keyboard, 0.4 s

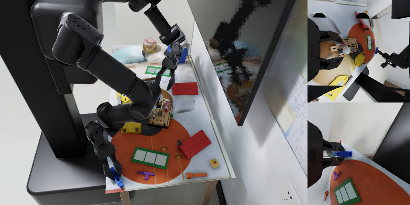R -177 1012 523, 28 86 -42, 83 0 56, 22. L 51 912 1016, -29 73 -62, -91 0 42, 56. Camera 1032, 0 71 70, 100 0 0

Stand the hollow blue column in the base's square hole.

R> a2 r8 x22
